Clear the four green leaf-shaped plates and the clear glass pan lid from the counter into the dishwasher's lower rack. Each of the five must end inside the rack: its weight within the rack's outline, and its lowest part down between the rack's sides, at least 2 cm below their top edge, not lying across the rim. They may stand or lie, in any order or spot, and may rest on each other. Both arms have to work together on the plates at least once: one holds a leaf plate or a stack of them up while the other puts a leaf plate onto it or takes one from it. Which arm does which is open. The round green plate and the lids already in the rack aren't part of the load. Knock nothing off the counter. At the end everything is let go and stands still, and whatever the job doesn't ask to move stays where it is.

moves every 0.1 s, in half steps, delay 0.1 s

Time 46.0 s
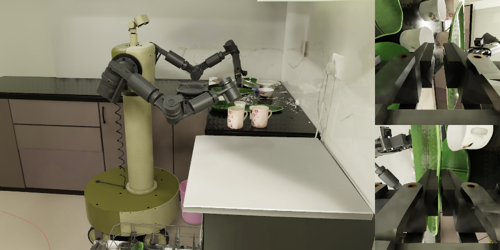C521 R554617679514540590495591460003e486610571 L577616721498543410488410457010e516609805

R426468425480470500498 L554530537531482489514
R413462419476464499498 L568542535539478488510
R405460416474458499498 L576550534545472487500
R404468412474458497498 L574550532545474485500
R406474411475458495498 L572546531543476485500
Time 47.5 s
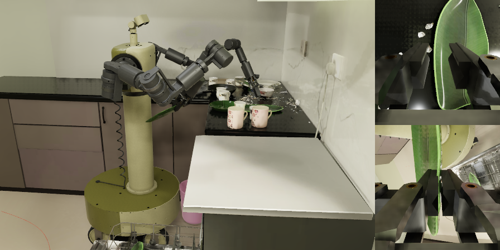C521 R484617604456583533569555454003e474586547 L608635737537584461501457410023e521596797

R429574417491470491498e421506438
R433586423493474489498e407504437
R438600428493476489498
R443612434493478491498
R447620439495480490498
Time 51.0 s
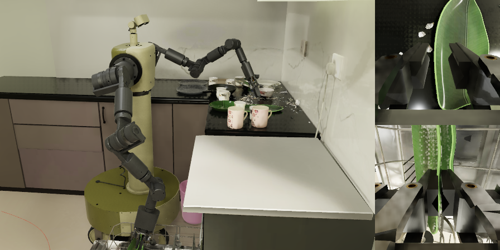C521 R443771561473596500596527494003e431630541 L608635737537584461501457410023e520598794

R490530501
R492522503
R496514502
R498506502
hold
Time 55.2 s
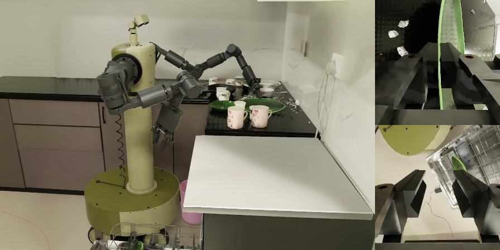C521 R470647582468590528569543441032e439586527 L611635729535567435500430429002e518606798

R586402571511550505500 L492420505492500499499
R589416583517546504500 L488420505492500499499
R592430589518542502500 L486420503494498501499
R595444597520534502500 L484456498494504501499
R598454604522530500500 L481488492494508501499
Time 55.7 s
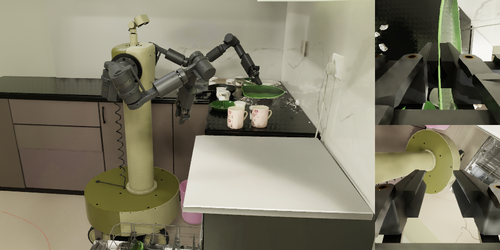C521 R494625603481584551534554423032e454584532 L608615730535561429500424434002e519601800

R598458608524530499500 L464502482490516503499
R598458606526528499500 L451502475486522503499
R598460608524530497500 L438504468485526506499
R598462608524530499500 L428504463483532506499
R598464606524528499500e547528541 L426504462481532506499e497512508
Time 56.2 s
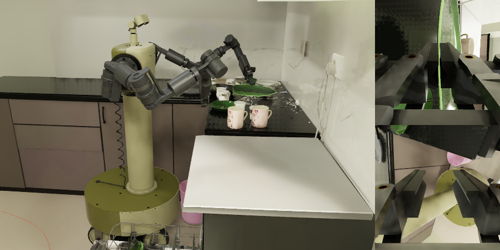C521 R521613632500570572511571431032e467587541 L595615724518554418490418444002e518603801

R596466607524528499500e545532546 L426504464481532506499e496510504
R583478604524528499500 L435504471483528506499
R577490600524530499500 L443502474486524505499
R564506592522528500500 L462500480490516503499
R551516585520526498500 L476500486492510503499
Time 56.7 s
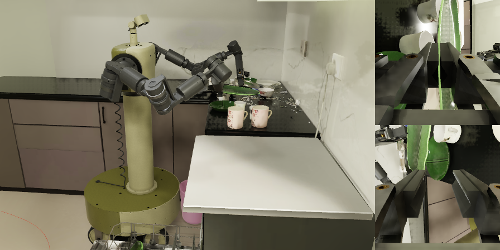C521 R545607659523552582493585448032e477595550 L577617717493541409481410461001e518605801

R539522568518522498500 L489500493496504500499
R528524553514516499500
R516518537508512501500
R511512525506508499500
R505506512e501518508
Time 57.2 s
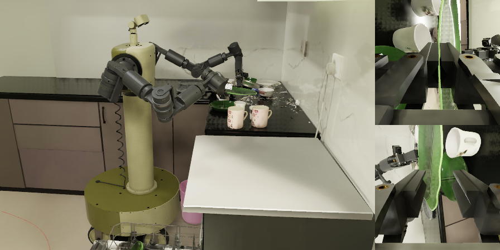C521 R553612675537541583486591461032e478604555 L575617715490538408480409464001e518605800

hold
hold
hold
hold
R503506510504500502500
R504512520506502501500
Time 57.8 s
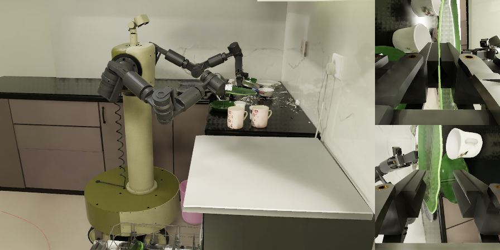C521 R554613676538540584486592462032e478606556 L575617715490538408480409464001e518605800

R507516529506502501500
R510518537506502501500
R512518539
R514516535
R511510527
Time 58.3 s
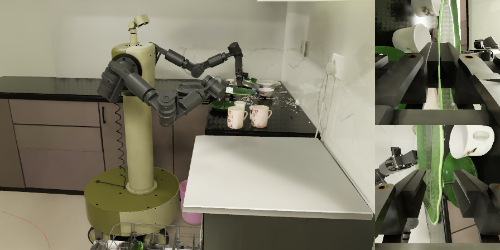C521 R556617684538537585484593467032e480611561 L575617715490538408480409464001e518605800

R508508519
R505504510500500500469
R502500502500500500469
R500500500500500500480
hold
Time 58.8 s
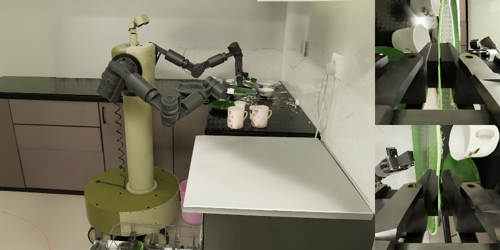C521 R558619687538537584484593467003e481612564 L575617715490538408480409464002e518605800

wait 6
L500500500500500500514
L500500500500502500509
L500500500500502500507
hold
hold
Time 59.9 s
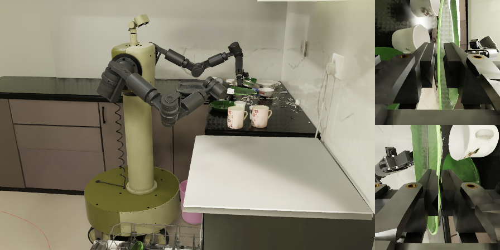C521 R558619687538537584484593466003e481612564 L575616715490538408480409464010e518604800

hold
R498500496 L501498506
R497498490 L501496510
R490494479498496500498 L502494516502498500500
R484492467496494500498 L503492524
R477482450492488501498 L506496536510498497500
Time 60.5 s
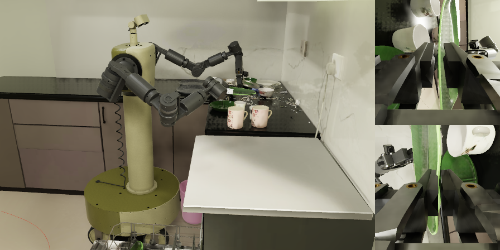C521 R556619685536538585484592465003e481610562 L575615717490538408480409464010e518604801

R467474435488482501498 L511498543515494494500
R459464418482476504498 L515500551523492492530
R452460405478470504498 L516504559531490489530
R445450395476464503498 L521508564539486484521
R440446390472460503498 L523514566544484483500
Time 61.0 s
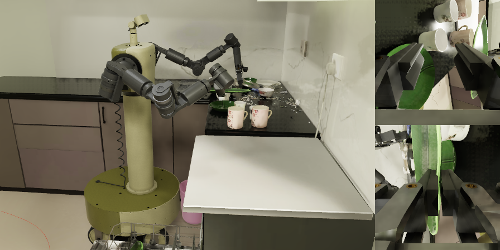C521 R545611664516552584493585448003e480598556 L579615730500557418478420444038e519600807

R434454392472458501498 L523516566548484483500
R425466399474456501498 L525516568548484481500
R416482406478456498498 L525516568548484481500
R410496411479454496498 L525516568548482483500
R401514416481454496498e493490491 L523514568548484483500
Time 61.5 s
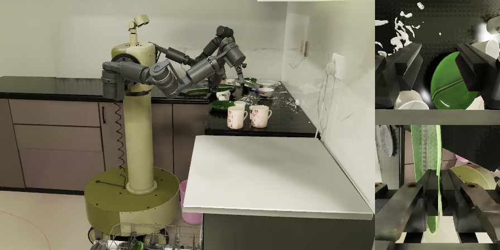C521 R525602636484571569520570432003e483580556 L585620748523585453479457412040e520595809

R395526423485454494498e486510479 L523514570551486485500
R391536425487452493498 L520510570551490489500
R388540425489452493498 L516506573551492491500
R388542425489452493498 L510504571552496495500
R390544425487454493498 L508502572552500499500e504486461
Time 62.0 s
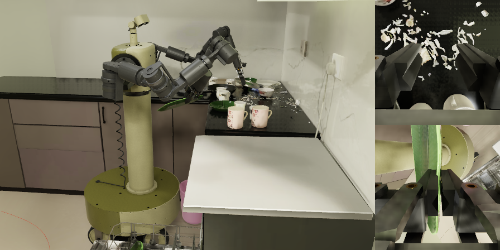C521 R495610615463581546555559441003e478581550 L590623768537593500486506401040e522588806

R398554426489456493498 L505498570552504500500e504492457
R406562428491458491498 L501498570553504504500
R416576428491464491498e428512447 L500496572555504506500
R426586427491468491498e420510446 L500494572555506506500
R438600428493474491498 L499500568551506507500e499524474
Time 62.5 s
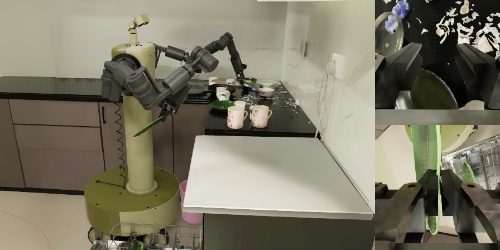C521 R470628595456587521580549465003e462586537 L591623787536582544480553417040e522585798

R446612427495476490498 L501504564547504505500e497540476
R454618428495480490498 L502514554537502504500
R458622430495482490498 L503520550531502505500
R461628440495484492498 L504524540523502504500
R462632448495486494498 L503526532516502502500e492548497
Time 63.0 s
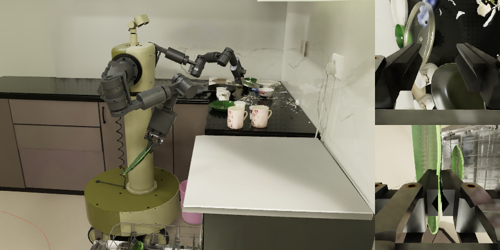C521 R457659577462592509590539482003e438589526 L592626802535563569475578442040e522591795

R466634463497488494498 L504526522508500501500e491552493
R469636475498490496498 L503528514
R475640491498494498498 L503518510
R480642504 L501512506
R484646516 L500506504e493526487
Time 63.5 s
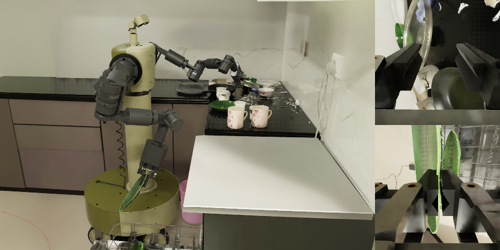C521 R450696570466594503593535490003e428594525 L593632806535559573474580447040e520600795

R486646522e528564521 Le492528483
R486634520500498498498e527562523
R488620521
R488596515
R491578513
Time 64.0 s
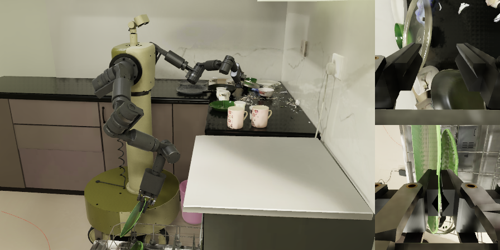C521 R447732574467594503594533490003e434610531 L593632807535559573474581447040e519603793

R493556513 Le495514488
R497536508 Le495516486
R496516504
R498504500
hold
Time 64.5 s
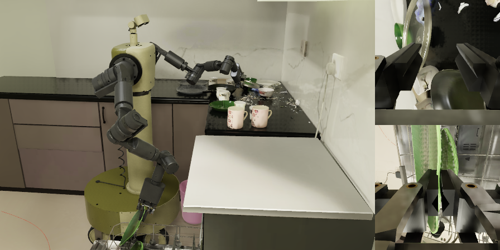C521 R446742576466594503594534490003e435618535 L593632806535559573474580447040e519605792

hold
hold
hold
hold
hold
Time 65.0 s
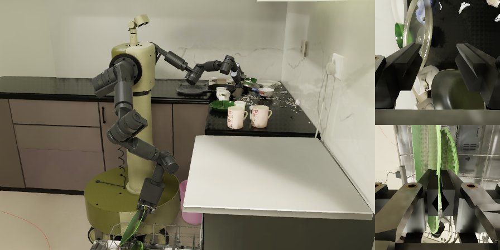C521 R446742576466594503594534490003e435618535 L593632807535559573474581447040e519605792

R499512494
R499524486
R497544476500500496498
R497560468497498494498
R492568463497498494498
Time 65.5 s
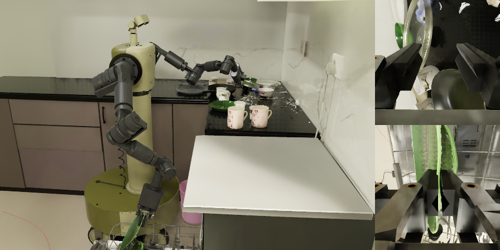C521 R445750572468595502594532491003e434620536 L593632807535559573474581447040e519605792

R494572460499498494498
R494570464499498494498
R493568469498498496498
R492558479
R491546491500500498498
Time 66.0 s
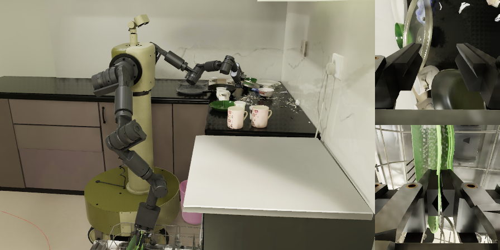C521 R443768561472596499596528493003e432628540 L593632807535559573474581447040e519605792

R490536499
R488530503
R492522503
R496514502
R498506500
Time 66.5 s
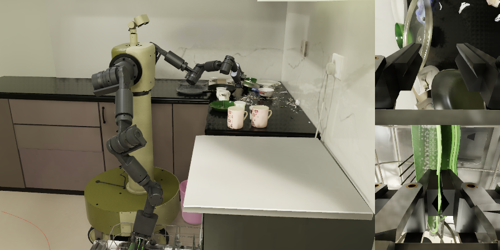C521 R441777561473596499596527493003e431633544 L593632807535559573474581447040e519605792

hold
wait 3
R502500502500500500514 L507502509505500506500
R500500500500500500513 L512504521509500511500
R502492500500500500511 L520506534516500518500
R504486500 L527504543521500524500
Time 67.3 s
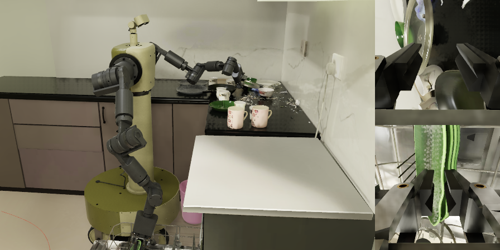C521 R441777562473596500596527493013e431633544 L595634810530557576469581451040e519603790

R506472501 L525508546516498518500
R510458501 L523510542511498513500
R513438511500502500532 L516518541507500507500
R512422521500502502532 L512522539
R513404531502502502523 L509518529
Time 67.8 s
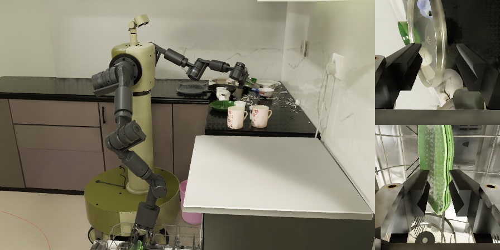C521 R444765565473596501596527492032e431626539 L601637821523552582458582460040e520595785

R514392541502502502505 L506514521
R512390535500502504500 L503508512500500500460
R511388529500502504500 L500502504500500500460
R513386511 L500500500500500500473
R514382495502500502500 L498504500500500500480
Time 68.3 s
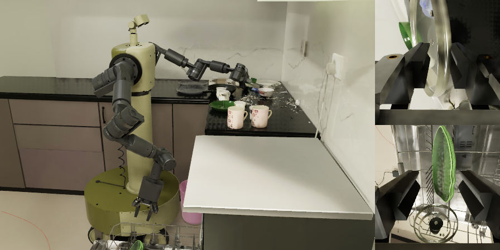C521 R447736574470595503595530490046e432612531 L602637825524551583459583461021e520596788

R512386483 L498504500500500500480
R510392481500500504500 L498504498498500502480e497504490
R506422483 L498504498e497504490
R505450489 L500506500
R503476494 L500504500
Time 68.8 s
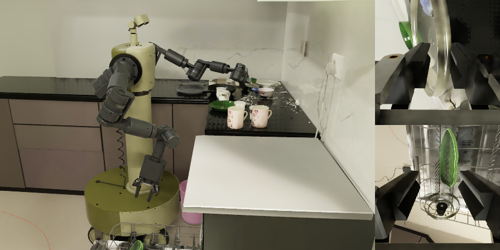C521 R449710570467594503594533491046e429598526 L602637826524551583459583461021e520597787

R500494498 L498504498
L498506498
L498506498
L500504498
L500506498
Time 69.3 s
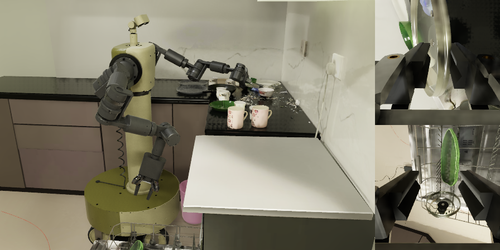C521 R448708570467594503594533491046e429596526 L602637826524551583459583461021e520597787

L498506500
L498504500
L500504498
L500506498
L498506500
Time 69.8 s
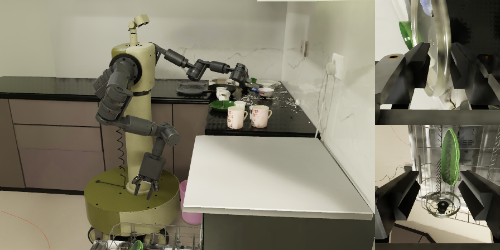C521 R448708570467594503594533491046e429596526 L602637826524550583459583461021e520597787

L498504498
L500504498
L500506500
L498506500
L500504498
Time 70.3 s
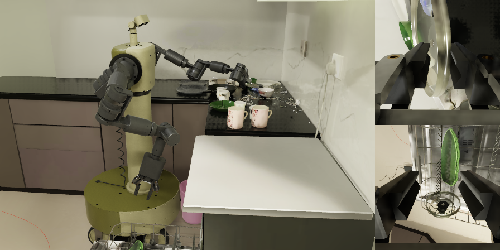C521 R448708570467594503594533491046e429596526 L602637826524551583459583461021e520597787

L500506498
L498506498
L498504500
L500504500
L500506498
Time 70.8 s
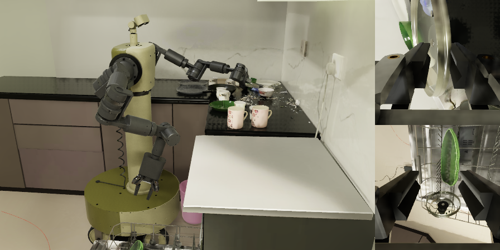C521 R448708570467594503594533491046e429596526 L602637826524551583459583461020e520597787

L498506498
L498504498
L498506498
L500506500
L500498500
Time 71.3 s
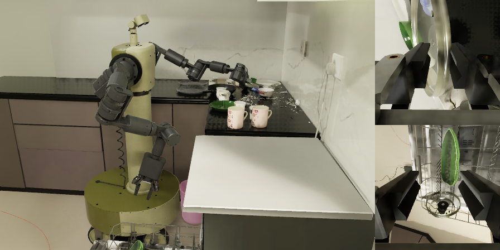C521 R448708570467594503594533491046e429596526 L602637826524550583459583461020e520597787

L498494498498498500490
L498484498
L500472498
L500462496500500498483
L498458496499500494486
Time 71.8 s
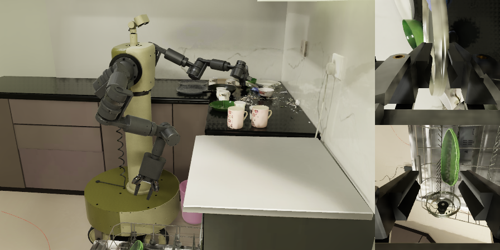C521 R448708570467594503594533491046e428596526 L602634825523552582459582460015e521595787

R502486498 L495440492500500484486
R504470498500502500500 L495426488499500476486
R506442495500504502500 L495426488499500474490
R505420491 L495426488499500474490
R516396496500510502500 L494458483501504486490
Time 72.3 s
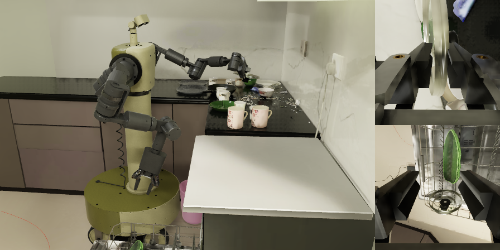C521 R449699569466594504593534490046e428592525 L601617822532548582473587459015e521596793

R524378501500516502500 L495488476502508496490
R540372514502526504500 L495494454500516498490
R549372525503536506500 L491492435500524498490
R563376542505546506500e541484506 L487490417500530498490e491540489
R570384553505552506500e549484509 L486490409500532498490e488540481
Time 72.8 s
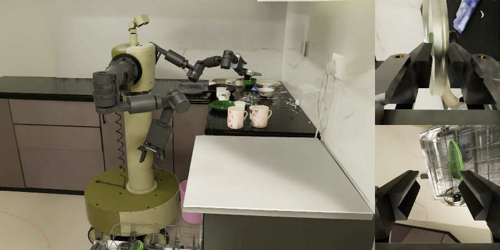C521 R458666573464592514586538466046e430586525 L599612810546546576472589463015e520601794

R578384556507556505500 L486490403498534498490
R579386558507558507500 L485490401500534498490
R587394561509554507500 L486490403500534498490
R591402563511550507500 L486490403500536498490
R601414564515546506500 L484488401498534498490e489524473
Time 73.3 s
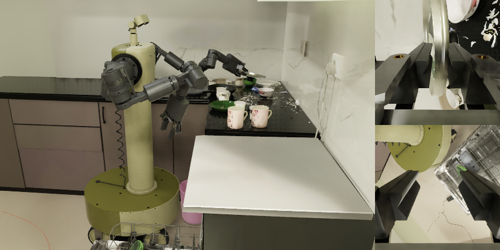C521 R480636588472588537553547429046e445583529 L595609784569545557463589474015e518608790

R607424563517540506500 L484490401500534498490e489522469
R615434562519534506500 L485490401500534498490
R621444564523530506500 L485490401500534498490
R623448563523528506500 L485488399498536498490
R625450563523528506500 L484488401498536498490
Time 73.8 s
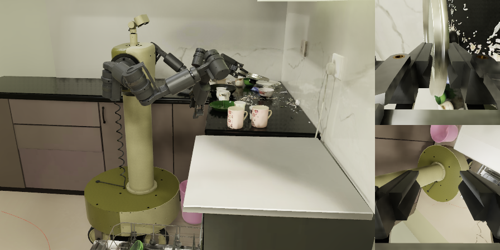C521 R510617605483578560522563425046e465581539 L591606757584545531457589486015e515612784

R626450565525528507500e573502565 L484488401500534498490e489516475
R626450565525528505500e570496569 L484490401500534498490e487516473
R628448567525528505500 L483490399498534498490
R627448563523528508500 L484488401500536498490
R624452565523528508500 L484488401500536498490
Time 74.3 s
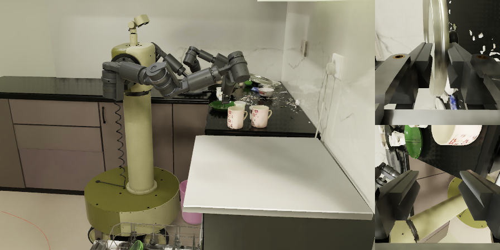C521 R546604621499561579498579439046e483579556 L587604730590544501456590500015e513614779

R618454566523528506500 L484488401498534498490
R606468571525530507500 L484488401498534498490
R593480577525530507500 L484488401500534498490
R574494577523528506500 L485488413500530498490
R560508576523528506500 L486490425500526498490
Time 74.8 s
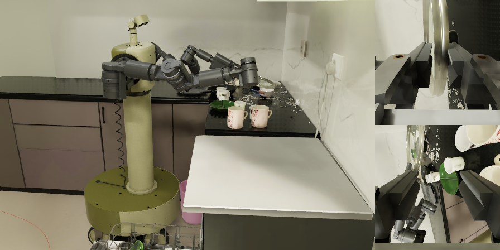C521 R575595640519543588478589461046e492578571 L582601703586542472460591514015e513613777

R539518564521524504500 L490494447500518500490e495504490
R526520554517520504500 L494494466498512500490
R518516536510514503500 L498496484498506500490
R511510525506508501500e496536504
R505506512e499522506
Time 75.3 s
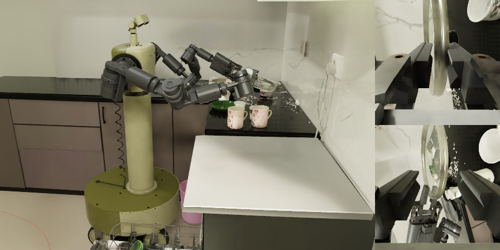C521 R583598655534531589469593480046e489595568 L580600693582542461462591518015e513613776

R502502504
hold
hold
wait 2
R501506508502500500500
R504512518504502498500
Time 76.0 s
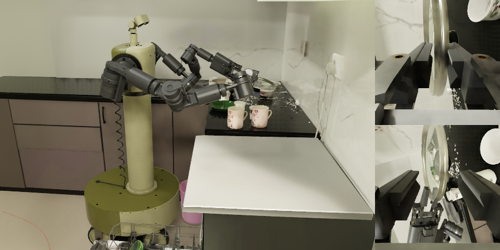C521 R584598656535530589468593481046e489598569 L580600693582542461462591518015e513613776

R509518529506502497500
R512522537506500497500
R512516539506500497500
R514512539508502497500
R511510531506502497500
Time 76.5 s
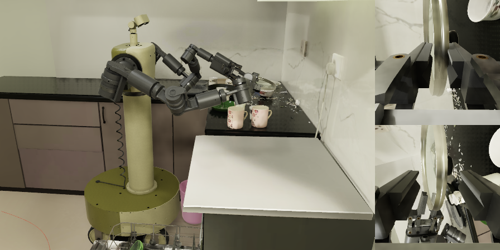C521 R587603665537525590471595486046e490603573 L580600693582542461462591518015e513613776

R506508521
R503504510502500500460
R500500504502500500460
R500498500500500500466
R500500500500500500486
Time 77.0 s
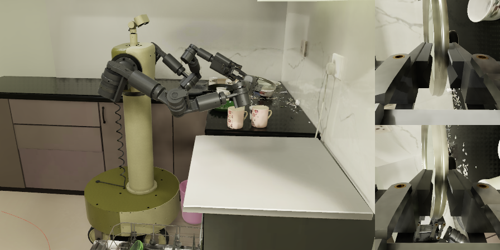C521 R588604668538522590471595489015e490606576 L580600693582542461462591517015e513613776

R500502500500500498487
R500502500498500498487
hold
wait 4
L500500500500500500525
L500500500500500500525
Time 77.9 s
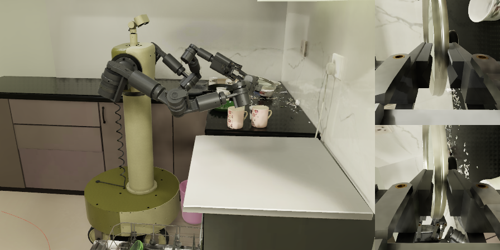C521 R589603669538521590471595490014e490606576 L581599693582542461462591518016e513613776

L500500500498498500522
L500500500498498500505
hold
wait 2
R500498496 L492498505
R497498490 L485494508
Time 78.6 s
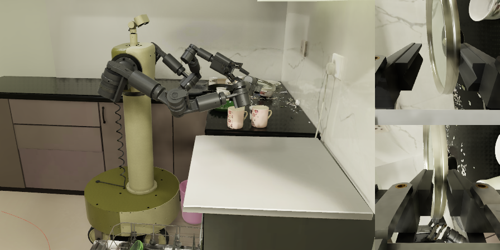C521 R588605669538523590471595488014e490606575 L580599693582541461463591518039e513613776

R486498481498498500490 L473486513
R477498476496494498490 L464482518
R462496466492488497490 L471486515
R447494459486484497490 L481490510
R426492451477478494490 L490496505
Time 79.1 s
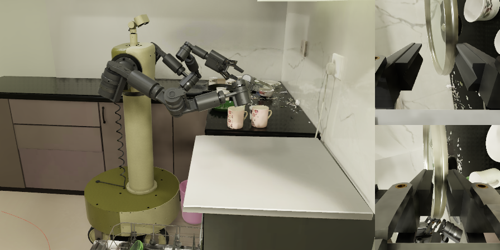C521 R582603662532526591472595483014e489603571 L573596696582542461463591519039e513613775

R412490449473472493490
R398492446469466493490
R390486445465462494490
R385488444465460494490
R385488444465460492490
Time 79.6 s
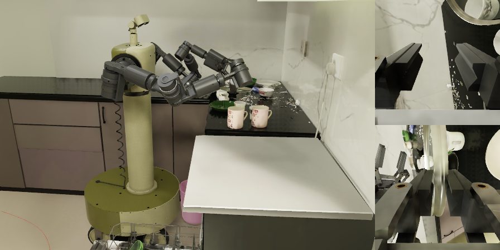C521 R554601649506551586490586450014e487589563 L572595696582541460463591518039e513612775

R387498440469458491490
R389504435473456491490
R388514431475456491490
R390522427479456490490
R391532421483454492490e481512474
